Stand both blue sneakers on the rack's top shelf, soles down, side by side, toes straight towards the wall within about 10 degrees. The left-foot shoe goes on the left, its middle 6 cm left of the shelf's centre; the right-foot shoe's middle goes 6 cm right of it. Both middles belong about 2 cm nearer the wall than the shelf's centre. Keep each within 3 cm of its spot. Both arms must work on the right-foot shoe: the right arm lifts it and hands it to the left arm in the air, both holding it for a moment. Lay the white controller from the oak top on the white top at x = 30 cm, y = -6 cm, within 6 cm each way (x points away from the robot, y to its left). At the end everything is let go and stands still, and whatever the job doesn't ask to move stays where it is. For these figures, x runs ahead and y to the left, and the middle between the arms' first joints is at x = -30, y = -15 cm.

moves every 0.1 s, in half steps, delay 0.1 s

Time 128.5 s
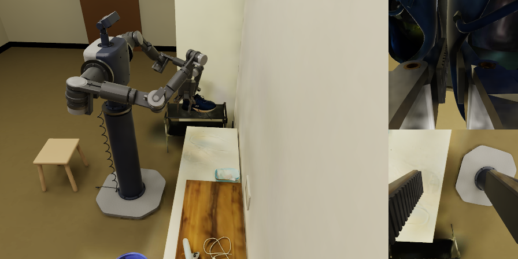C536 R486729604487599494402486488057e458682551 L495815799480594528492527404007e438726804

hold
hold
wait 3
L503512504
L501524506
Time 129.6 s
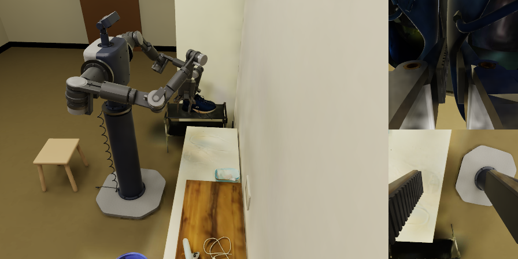C536 R486729604487599494402486488057e458682551 L495820800480594528492527404007e437727804

L501528504
L499528506
L499528506
L499520504
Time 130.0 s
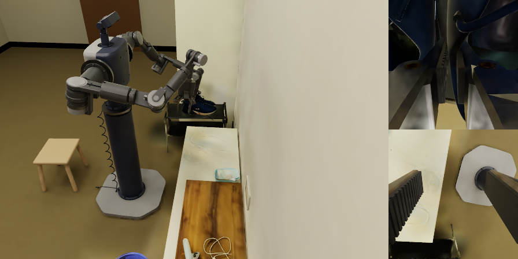C536 R486729604487599494402486488057e458682551 L496826802481594527492526404007e437728803

L498520500498500502494
L500526500
L500522500
L500510498500500500526
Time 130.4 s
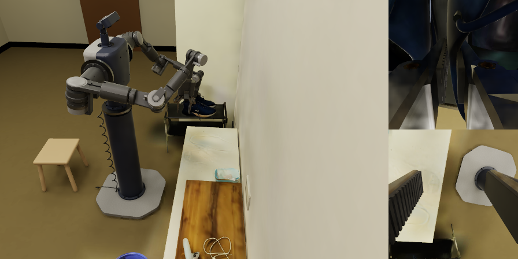C536 R486729604487599494402486488057e458682551 L495831802479594527492526404007e438730801

L500502500500502500526
L500500500500502500522
L498500500500500500506
hold
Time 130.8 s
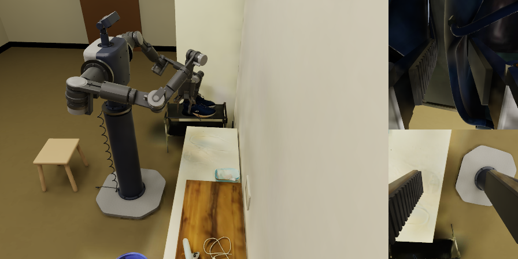C536 R486729604487599494402486488057e458682551 L496831802480594527491525404030e438730801

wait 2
L505478493
L510456488
L515428480
L517410475
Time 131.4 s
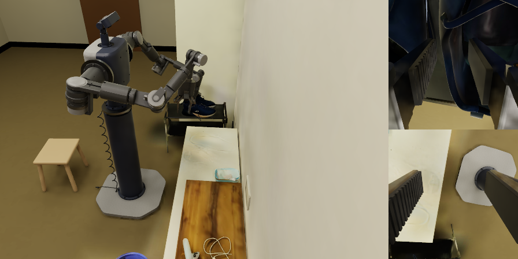C536 R486729604487599494402486488057e458682551 L496825799479594527490525404030e439729801

L510402470
L498396468
L490402469
L488408471
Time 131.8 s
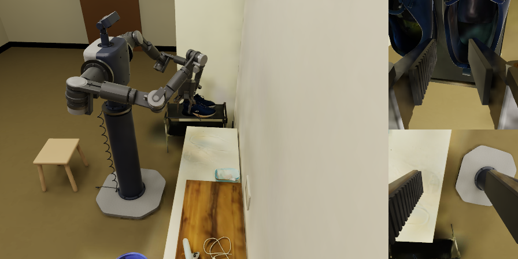C536 R486729604487599494402486488057e458682551 L495802792479594526491525404030e441724804

L491432479
L494452485
L497476492
L502494498
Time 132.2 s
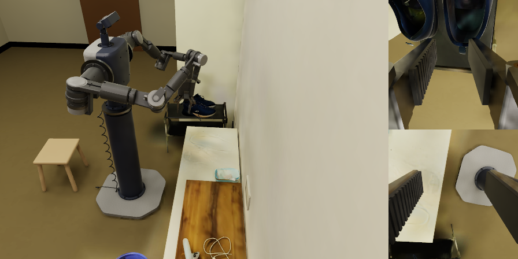C536 R486729604487599494402486488057e458682550 L494792788480594526490525404030e442722805

hold
hold
R507510493502502500500e499506490
R530540470504504497500e495522466
R559580433503508494500e489542437
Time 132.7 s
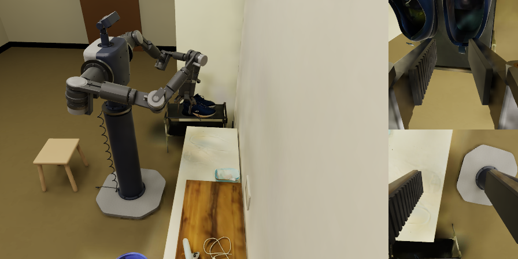C536 R489732602488599496401488489057e457685546 L494792788480594526491525404030e442722805

R579620388501512492500e479562408
R581652345498512488500e464576388
R573676300492510487500e445584370
R551690257484508488500e426582363
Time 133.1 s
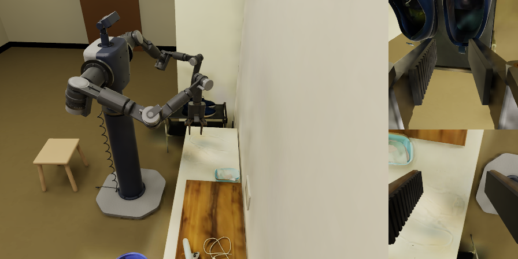C536 R508761573499600495400499494057e450697527 L494792788480594526491525404030e442722805

R523696220478506489500e408576359
R497616323485504496500e440542416
R474606312479500497500e432534419
R469628248471488492500e403538398
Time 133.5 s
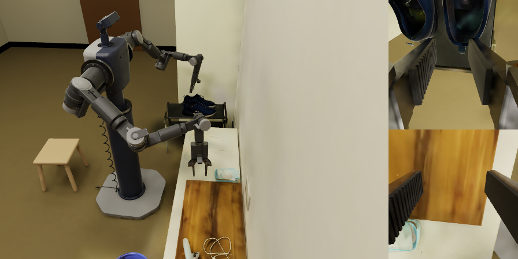C536 R513790530508598483400507494057e435709505 L494792788480594526491525404030e442722805

R457588322480496501500e432524431
R441572326478496503500e431514437
R436574289472484500500e413510425
R408570273468486504500e404506423
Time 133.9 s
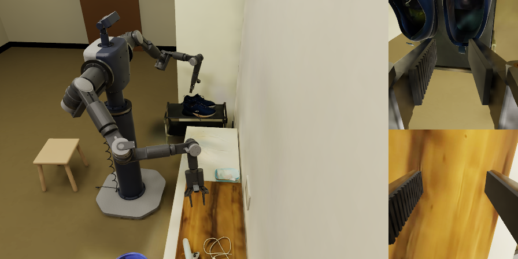C536 R503809486511593464401505484057e421713491 L494792788480594526491525404030e442722805

R424544331477490505500e428498445
R450522404487494506500e460498471
R476508459494498503500e482498488
R493502491
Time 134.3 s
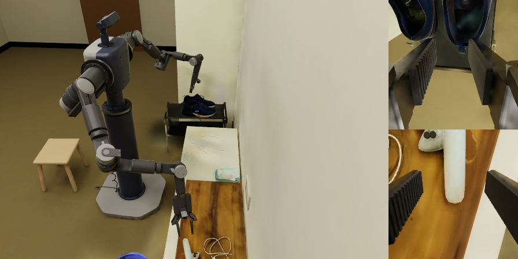C536 R492815462511588454402500478057e409713482 L494792788480594526491525404030e442722805

hold
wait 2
R501512496
R503522490
R502526488
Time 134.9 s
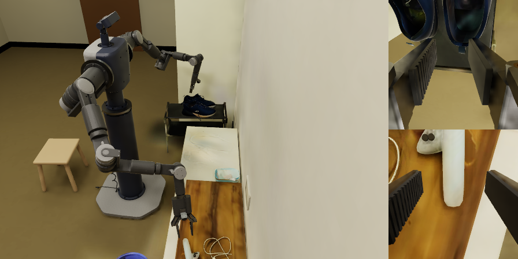C536 R492817460511588454402501478057e409714482 L494792788480594526491525404030e442722805

R503522492
R503522492
R503524492
R503526490
